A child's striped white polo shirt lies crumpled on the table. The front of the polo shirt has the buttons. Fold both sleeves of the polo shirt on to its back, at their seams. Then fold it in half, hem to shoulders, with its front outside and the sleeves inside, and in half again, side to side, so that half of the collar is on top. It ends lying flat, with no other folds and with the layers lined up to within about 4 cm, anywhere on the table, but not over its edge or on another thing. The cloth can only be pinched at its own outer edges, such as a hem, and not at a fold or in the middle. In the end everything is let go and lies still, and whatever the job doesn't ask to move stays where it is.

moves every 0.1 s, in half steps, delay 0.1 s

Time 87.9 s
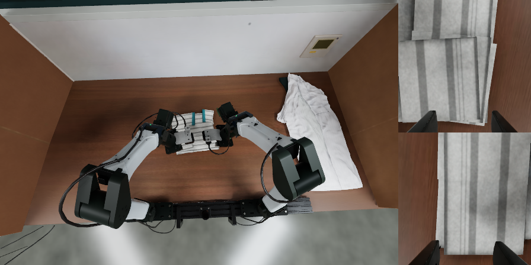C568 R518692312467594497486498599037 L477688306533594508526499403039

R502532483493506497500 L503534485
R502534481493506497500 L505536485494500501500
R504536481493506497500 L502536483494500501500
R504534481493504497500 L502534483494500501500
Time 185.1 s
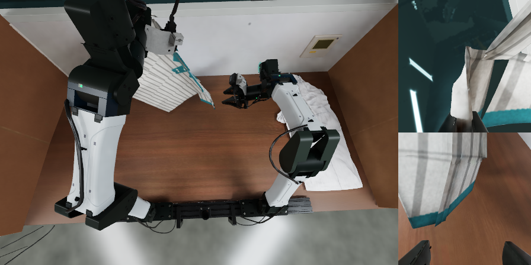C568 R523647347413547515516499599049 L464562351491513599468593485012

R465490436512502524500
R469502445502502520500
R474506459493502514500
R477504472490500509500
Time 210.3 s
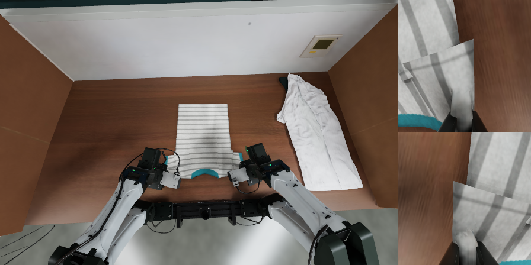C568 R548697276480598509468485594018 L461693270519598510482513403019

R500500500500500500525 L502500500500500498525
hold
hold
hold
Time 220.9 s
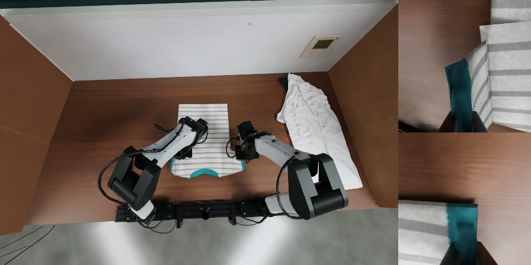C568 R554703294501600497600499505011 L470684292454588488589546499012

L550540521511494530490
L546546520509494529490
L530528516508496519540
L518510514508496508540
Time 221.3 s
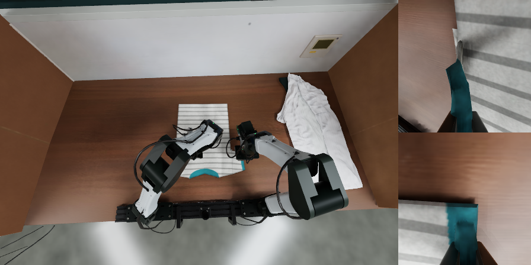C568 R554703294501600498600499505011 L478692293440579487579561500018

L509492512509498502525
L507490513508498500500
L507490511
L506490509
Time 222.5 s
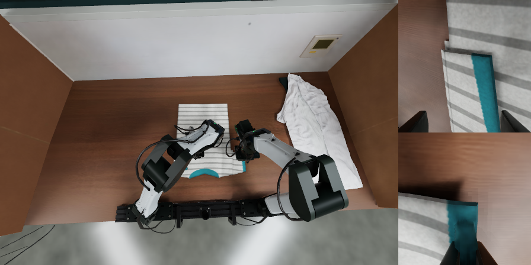C568 R554698293508599493599492507011 L479691296444583492582556505050

R477428515509502465490 L447450518501504449500
R470432513508504463490 L442462515498508447500
R458452514508506463490 L436474517497510449500
R454472513506508462490 L433480519497510449500
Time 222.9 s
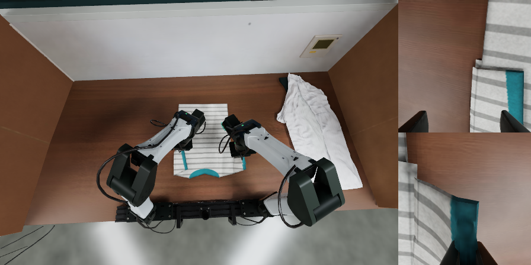C568 R549684294526596495596474511011 L469682302467594496594533511050

R465490508504510470490 L453488511497512460500
R463506508504510472490 L453490511497514460500
R458516505504510470490 L452488515500514457500
R460520503502508475490 L456488516503512460500
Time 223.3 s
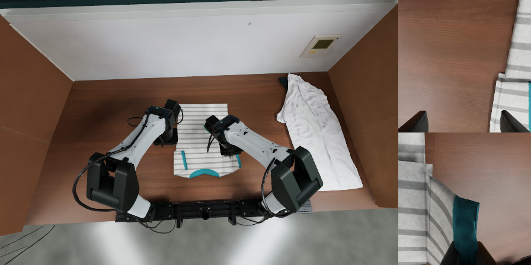C568 R540681296544590495590457510011 L456680308488599495599512512050

R464530502502508475490 L479490507504512470500
R468532503503506477490 L506492499503514479500
R467538501503506477490 L512492497505510485500
R481528498502504483490 L508492498506506488500
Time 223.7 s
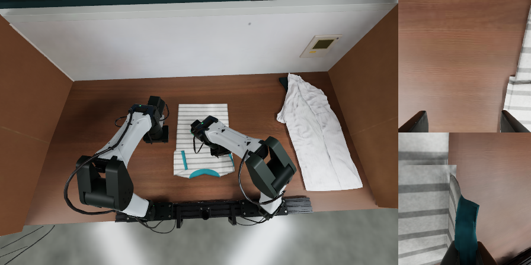C568 R534685296555584495584446510011 L453680309496600495600504508050

R487526499501504487490 L504492499506504490500
R492524500502504489490 L504492499506502490500
R491526498499504488490 L501494496503502493500
R492526494499502488490 L501498494
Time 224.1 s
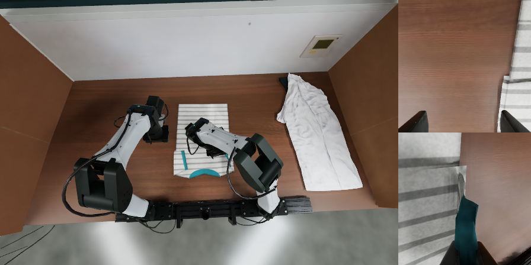C568 R532687297558581496581443508011 L453679309499600497600501507050

R493526495499502488490 L501502496
R493524495498502490490
R493524495498502490490
R494522493498502490490
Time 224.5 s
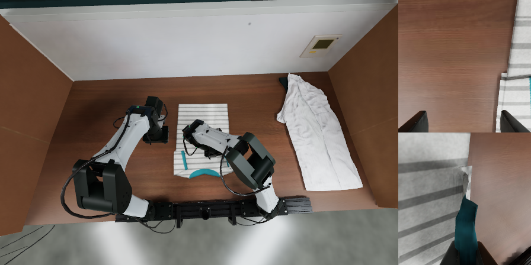C568 R530690297561579495579439507011 L454679308500600497600500506050

R497518495498500492539
R501514494499500494539
R503510493499500494525
R503510493
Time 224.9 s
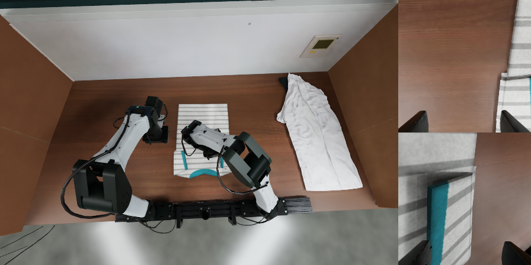C568 R529691297562578496578438507049 L454679308500600497600500506050

R503510493
R503510493
R503510495
R501506496
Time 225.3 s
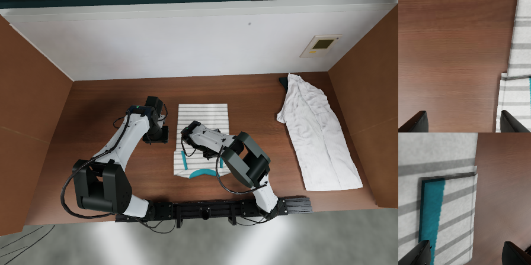C568 R529692297563577495577437507049 L454679308500600497600500506050

hold
hold
hold
hold
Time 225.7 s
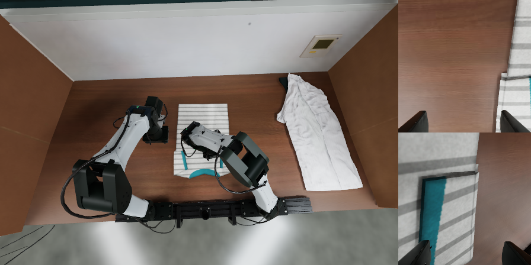C568 R529692296564577495577436508049 L454679308500600497600500506050

R501478512497486507500 L503500512504514499500
R501454524495470513500 L505500521506530501500
R503440538494458518500 L507500531508544500500
R503430549495450524500 L511502541508552500500
R509448566493448524500 L516504554508554500500
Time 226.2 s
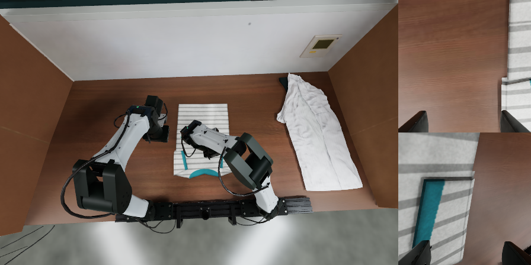C568 R528688299561580501578440518049 L454679311501600501600499494050

R516468572490444519500 L519508565508556500500
R521484573489442515500 L523514573508558500500
R520490571489440513500 L525516572508558500500
R522488571487440513500 L527516574508560500500
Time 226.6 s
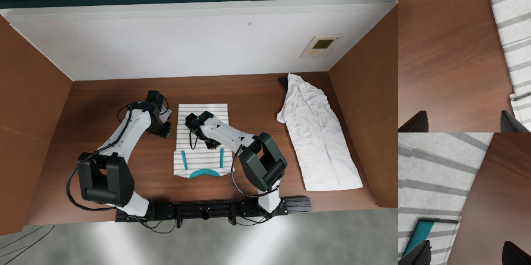C568 R529685312548587513579451537049 L455680320502600507595501470050

R522488569487438515500 L529516573506560501500
R520490569487438515500 L531516573508560498500
R513490565486438518500 L531518573508560498500
R508492564486436520500 L533518573508560498500
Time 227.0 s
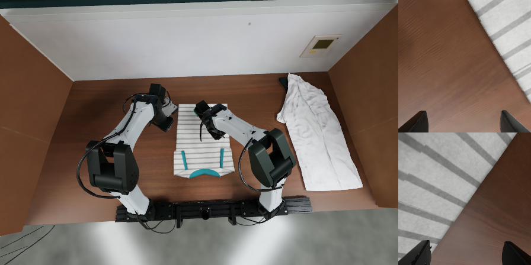C568 R532686326537590521570458558049 L457681330503599511584503446050

R503492567486436522500 L533520573508560498500
R498490572489436523500 L535520572508560498500
R491490578491436525500 L535520572507560496500
R489500580489436525495 L535522572507560496495
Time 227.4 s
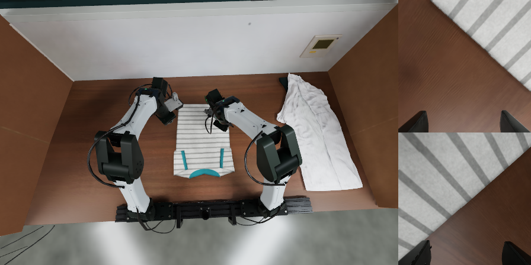C568 R534686340521594525554467578049 L461683343507599515564508424050

R491510576489436525495 L536522568507560496495
R491510576490436527500 L535526566505560497500
R489504576492436528500 L535526564503560497500
R486502573492438527500 L532528558503556497500
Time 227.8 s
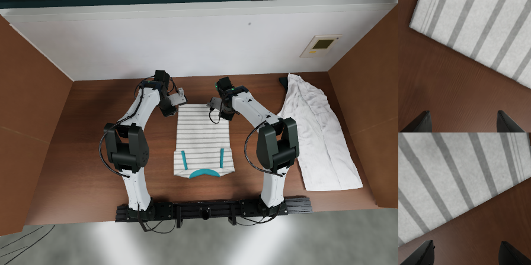C568 R535688352509597524537475589045 L464684353511598518544512411046

R487502560493444524500 L528526551503550497500
R484502549495450524500 L526524541503544497500
R486498530498464519500 L520522526501530496500
R485496526500468518500 L517524521499526496500
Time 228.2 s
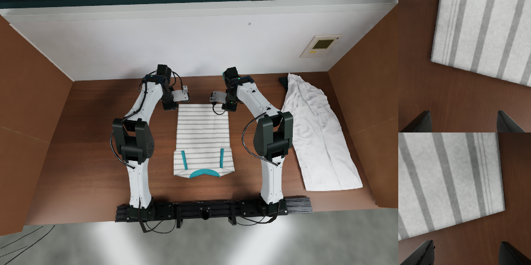C568 R535689362496598520518481596045 L467685361515597519524515404046

R489494523500472516500 L517524519497522497500
R492496527498476517500 L515526521497522497500
R495500524497478515500 L514528517497520497500
R495500524499480515500 L514528517497518497500
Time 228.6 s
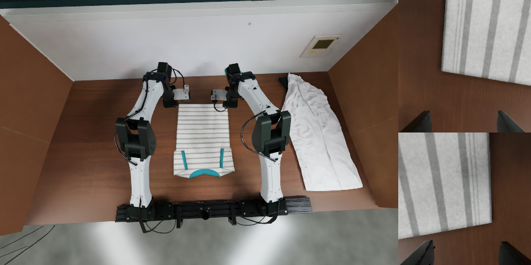C568 R535689366490598517509484598045 L468685364516597519514517402046

R494498520501480514500 L514526515497516497500
R494496520501482514500 L514528515497516495500
R494496518499484515500 L513528511497514495500
R495498513501488514500 L512528506497510495500
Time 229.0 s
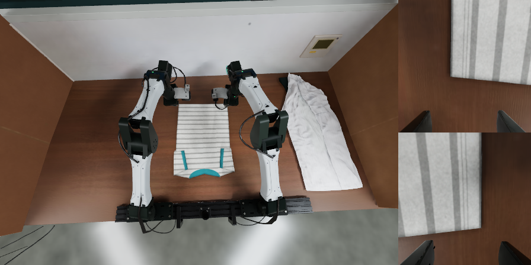C568 R535689368487598516503485599045 L469685366518597519508518402046

R495498507501490512500 L511526502495508495500
R496498501500492510500 L510524500495506495500
R495496503500494510500 L510526500495504495500
R496498501500494510500 L510526500495504495500
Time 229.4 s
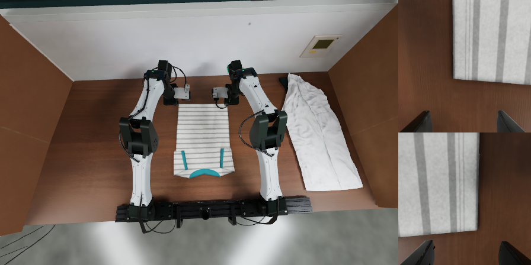C568 R534689369485598515501485599045 L469685367518596519506519402046

R497498503500496508500 L508524500495504497500
R498498500499496506500 L504514501
hold
L500496502
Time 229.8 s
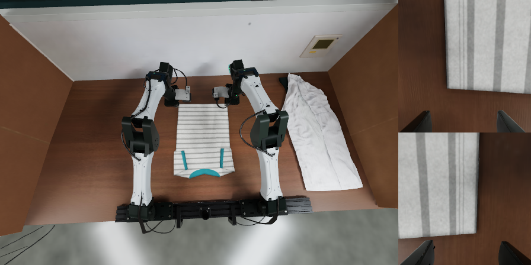C568 R534689369481597514499485599045 L470689367520597517504516401046

hold
hold
hold
R498520511502502498491 L508518508502500500491
R498536517502502500491 L514532517504500499491
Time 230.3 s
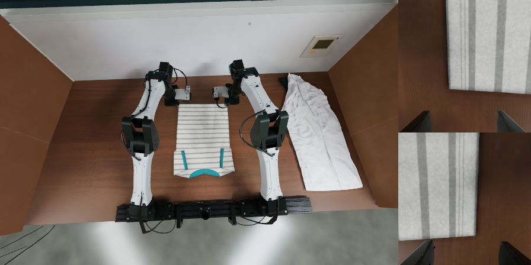C568 R534689369480597514498485599042 L470689367521596517504517401043

R496546517 L519544520
R497534513 L519540510
R497524513504502499494 L519532512502500500494
R496514517506502501494 L518520516506500499494
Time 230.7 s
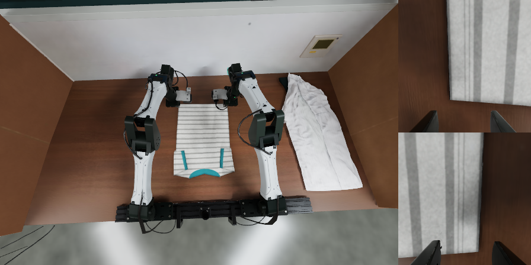C568 R533696371480597514498486599034 L470695369521596517504517401036

R497516513 L520518516506500499500
R497522507 L521522510
R498522509502504500500 L520526508502500500500
R496516511 L523522509
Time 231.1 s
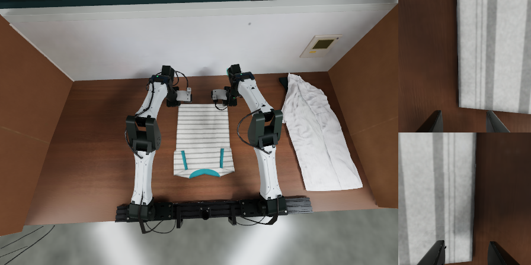C568 R533699373479597515498484599030 L471697371521596520504519402032

R496514509 L524520507
R498520502 L526522504502500500500
R498518502 L526518504
R498512502 L522512499
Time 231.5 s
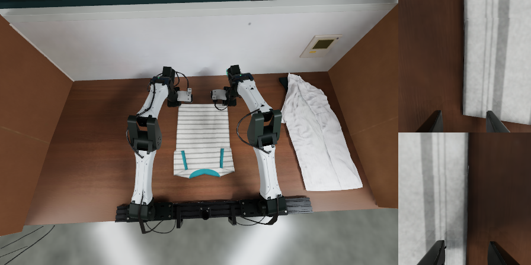C568 R533701374479596516499483599030 L471699373521595522504521402032

R497504505 L519512494
R497500505 L519514494
R497500505 L519514492
R497500505 L519514494
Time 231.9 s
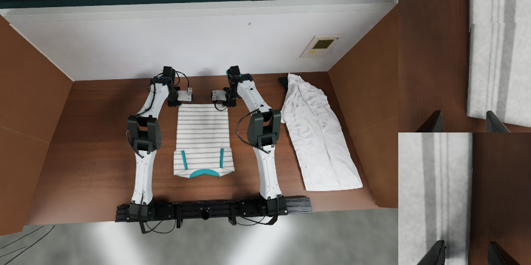C568 R533702374479597516499484599030 L472699374521595523504523403032

L516514490
L508512492
L501510494
L496506499
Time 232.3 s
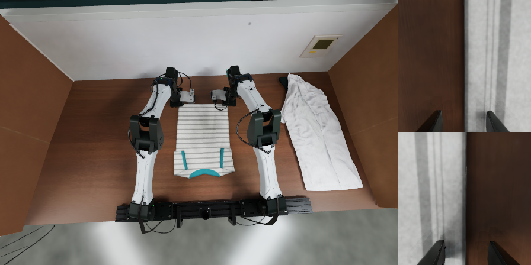C568 R533701374479596517500483599030 L475700373522595522504522402032

L496504499
L496502501
L496502501
L496502501
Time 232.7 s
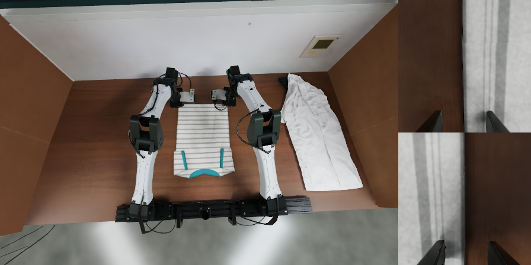C568 R533701375479596517500483599030 L475700373522595522504521402032

L496502501
L496502501
hold
hold
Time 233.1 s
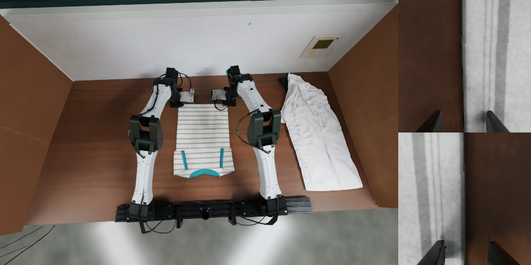C568 R533701375480596517500483599030 L475701373522595522504521402032

R500502500500500500469 L498500500500500500469
R500502498500500500469 L498500500500500500469
R502502498500500500489 L498498500500500500489
R501502496500500498489 L498498500500502500489
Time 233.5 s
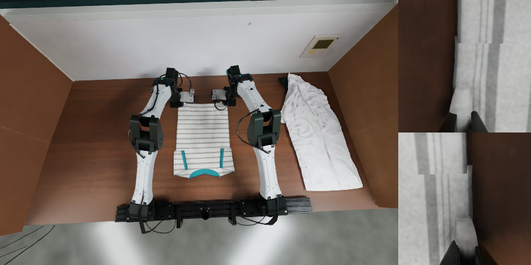C568 R533701375480596518501482598011 L474701373521595522504521402012

R501502494498500498489 L500498500500502500489
R501500496
L500496502
L500494502
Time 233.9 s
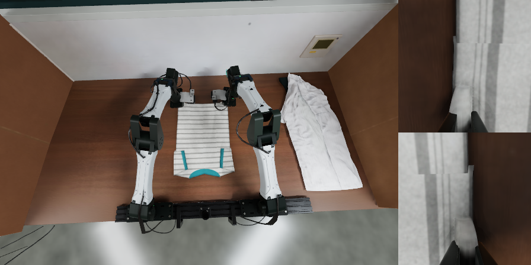C568 R533702375480596518501482598011 L474701373521595521504521402012

L500494502
L501492504
L501492504
L503494503
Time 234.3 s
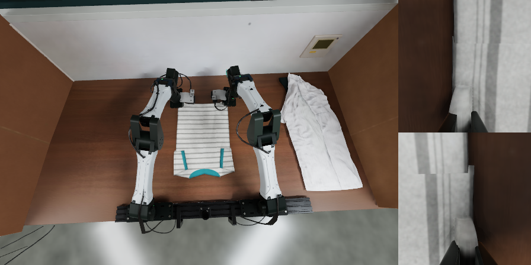C568 R533702375480596518501482598011 L474701372521595521504520402012

L502496502
L500496502
L500496502
L500496502
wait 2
R501454485508498498490 L499454486505498503490
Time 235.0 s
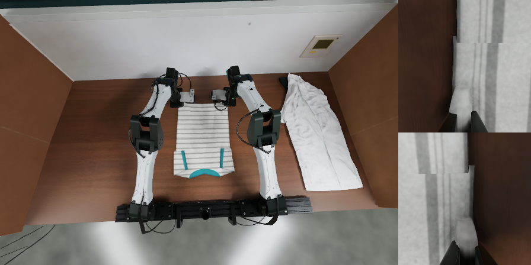C568 R533702375480596517501482598011 L474701373521595521503521402012

R504410472515498495490 L498410472508496506490
R504370456521500493490 L492370455512496508490
R502336463529500493490 L496332454520496508490
R500368482526500496490 L501362467518496506490
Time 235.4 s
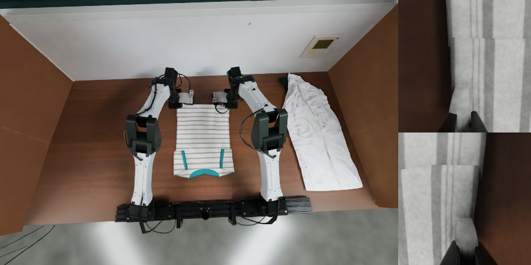C568 R534694367483597518499481598011 L473694367519596521503521402012

R503386467524500499490 L503384450515496505490
R507406441518502498490 L498408420509494504490
R505398415516502498490 L498402400511496504490
R499374416523502501490 L502378401519496502490
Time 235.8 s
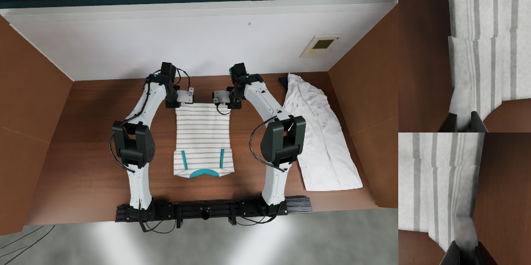C568 R534678358485595526498474596011 L473677358517595526502526403012

R499370414525502502490 L502370399523496501490
R500380412523502503490 L501382395520494499490
R503414415517502502490 L500416400515494501490
R504442417513504501490 L499444404510494500490
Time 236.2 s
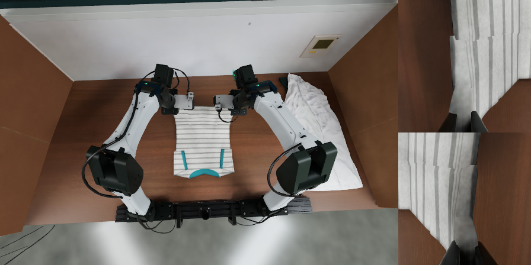C568 R533659343484592536497464593011 L474658342517592535502535406012

R506462417508504500490 L497466406506494501490
R506474443506504499490 L495480433504494501490
R506480443506504501490 L497486433506494501490
R506490435506504501490 L496496421504494501490
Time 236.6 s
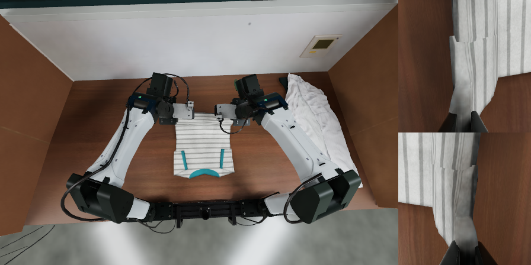C568 R533653330484591538497461592011 L474653330517591538502538408012

R504494419506502501490 L497498406504496501490
R502486446509504502490 L497490433506494501490
R503494450509504502490 L496500437506494501490
R504508444507504503490 L494518428504494501490
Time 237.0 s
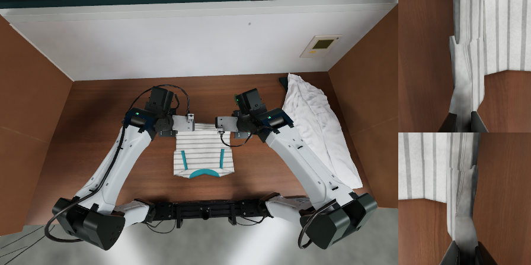C568 R534654318484591538496461592011 L475652318517591539502539408012

R504518427506504501490 L495528413504494501490
R502504452507504503490 L494516436506494499490
R503512458507506503490 L495522442504494499490
R503526452507506503490 L494536438504492499490
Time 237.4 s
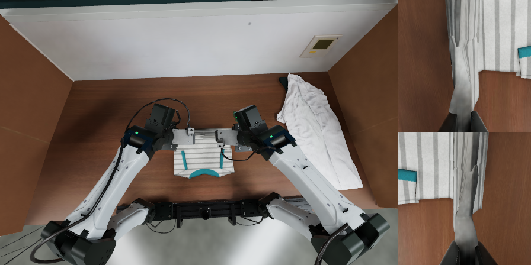C568 R534657307485591539496460592011 L475656307517590539501540408012

R504540438505504503490 L495550423502494502490
R503522458507504503490 L493534442502492502490
R501522461507506503490 L492536446502492500490
R500532457507506503490 L491544443504492499490
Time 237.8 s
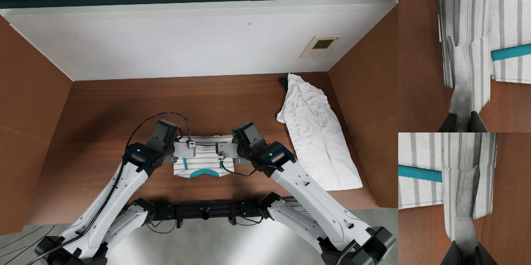C568 R534664297485591539496460592011 L475662297517590539501540408012

R504544444505506503490 L490556428502494500490
R504528464505506503490 L490538449504492501490
R503530467505508503490 L491544453502492502490
R502540463507506503490 L493554450504492501490
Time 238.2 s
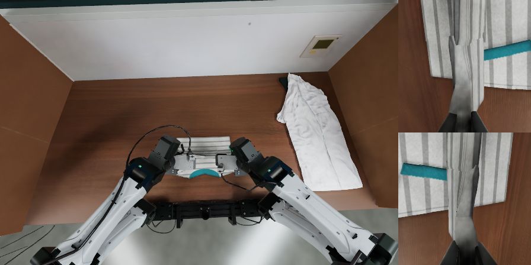C568 R534670288485591539495460592011 L476668287517590539500540408012

R504550454505506503490 L489564443502492500490
R504536470505508503490 L488550456502490500490
R501528479505510505490 L488542466502490500490
R500526484507508505490 L491540471504490499490
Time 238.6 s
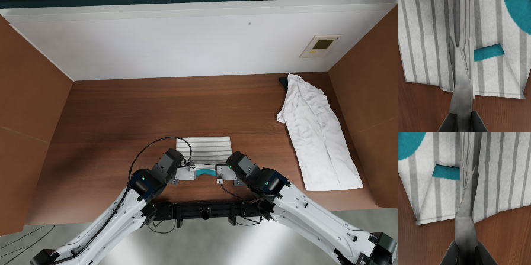C568 R535678280485591539494460591011 L476676279517591539500539408012

R502526481505508503490 L489540472504492499490
R501520487505506503490 L488536476504492501490
R500516492505506505490 L489530480504492501490
R499512494505506505490 L490526484504492501490
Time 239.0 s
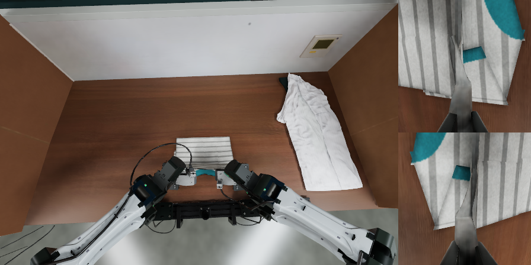C568 R535683276486591539495460591011 L476681275517591539500539408012

R499510496505506505490 L489524486504492499490
R497508497505506503490 L489522488504492499490
R497508497505504503490 L489524488504494499490
R497510497505504503490 L491524488502494502490
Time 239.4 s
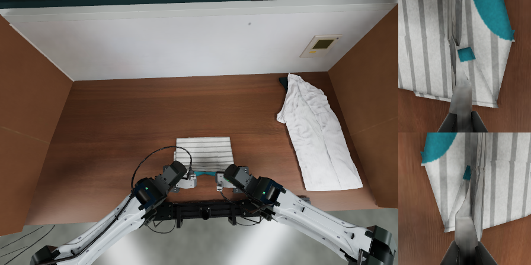C568 R535686274486591540496459591011 L476684273517590539501540408012

R500506500505504503490 L490520490502494502490
R499500504505504505539 L490514494504494501540
R497496507505504505539 L489514496504494501540
R497498507505502503525 L489512498504494499525
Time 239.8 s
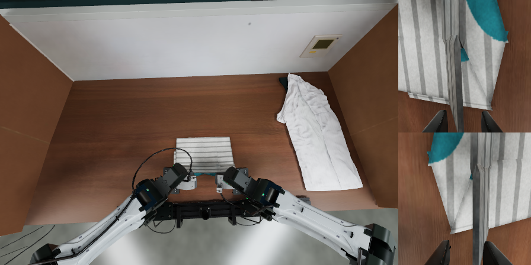C568 R535687273486591540496459591036 L476685272516590539501540408038

R497498507505502503500 L489510498504494499500
R497498507 L489510498
R499498504 L491508498
L496506499
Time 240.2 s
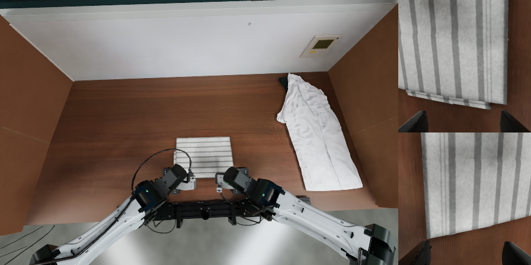C568 R535687273485590542497458591049 L475686271516590541503541409050

hold
hold
hold
hold
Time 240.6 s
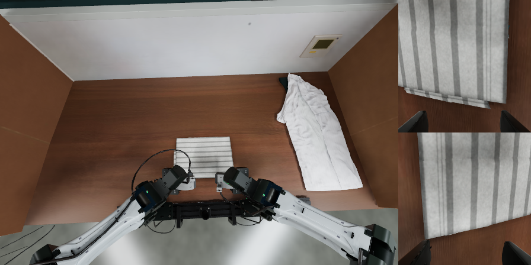C568 R535687274485589542498457590049 L474686272515590541504541409050

R522482507498508500500 L509490504499488494500
R546466514496516501500 L519480510499474488500
R538466512496514501500 L517478511499476488500
R528452516497510505500 L523466519502468483500
R535440519495512507500 L530456524504462481500
